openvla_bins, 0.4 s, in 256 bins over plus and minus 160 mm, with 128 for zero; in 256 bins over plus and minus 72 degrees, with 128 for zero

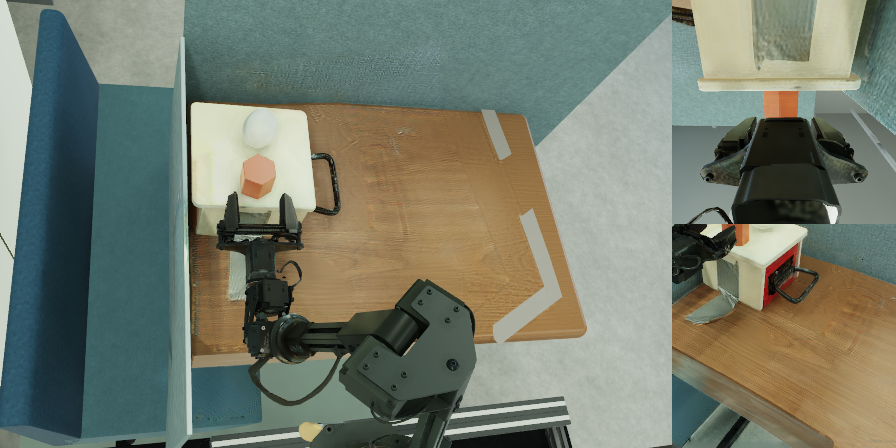R -93 -22 725, -9 -93 36, -96 -1 -27, 56. Camera 788, 25 -42 -87

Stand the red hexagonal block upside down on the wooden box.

done
